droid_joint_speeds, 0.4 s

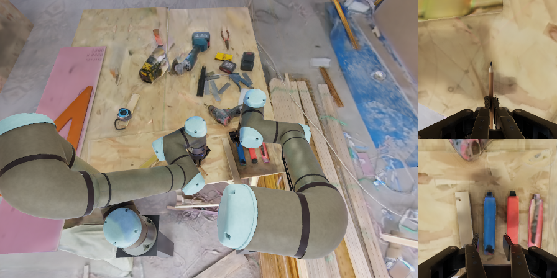R joints 80 -101 133 -122 -90 -195, 363 -196 99, -1 0 -100, 10 -100 0, 40. L joints 29 -94 135 -131 -91 82, 287 12 57, 0 0 -100, 60 -80 -1, 6. Camera -139 -20 1036, 49 -2 -87, -4 -100 0

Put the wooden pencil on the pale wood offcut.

[0.00, 0.00, 0.00, 0.00, 0.00, 0.00, 0.53, 0.24, -0.19, -0.23, 0.41, 0.01, 0.82, 1.00]
